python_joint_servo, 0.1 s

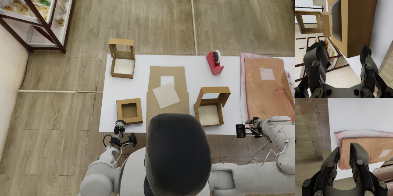R joints -88 67 42 -121 -59 -14 -23, 261 -502 220, 24 2 -97, 97 8 24, 19. L joints 136 -63 -83 -129 156 -2 -8, 289 218 86, 89 -23 -40, -42 -6 -91, 65. Camera 56 58 1252, 33 0 -94, 0 -100 0
right.servo_j([-1.530, 1.168, 0.731, -2.110, -1.030, -0.252, -0.404])
right.gripper.move(0.019)
left.servo_j([2.365, -1.096, -1.449, -2.251, 2.728, -0.041, -0.139])
left.gripper.move(0.065)

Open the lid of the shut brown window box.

right.gripper.move(0.020)
left.servo_j([2.356, -1.097, -1.444, -2.241, 2.730, -0.041, -0.139])
